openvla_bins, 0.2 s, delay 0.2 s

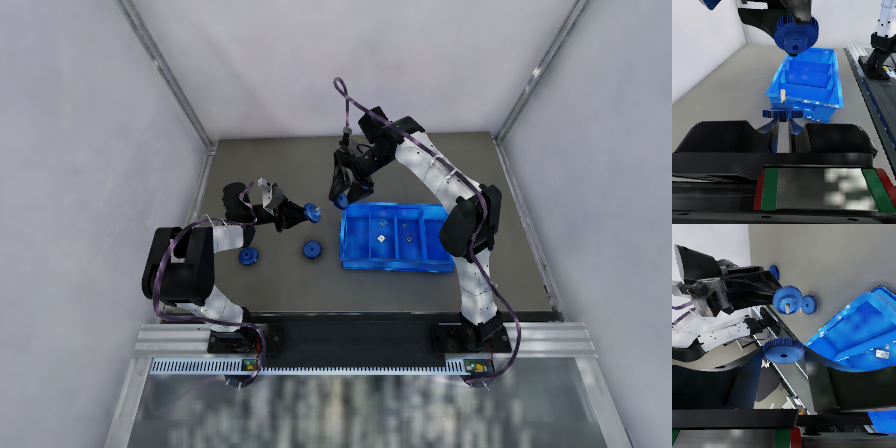R 11 -74 769, -72 45 52, 64 15 76, 61. L -87 -30 835, 98 -15 11, 18 86 -48, 12. Camera 855, -4 -48 -87

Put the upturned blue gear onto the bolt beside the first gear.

126 128 131 127 129 130 63 128 128 128 128 128 128 0
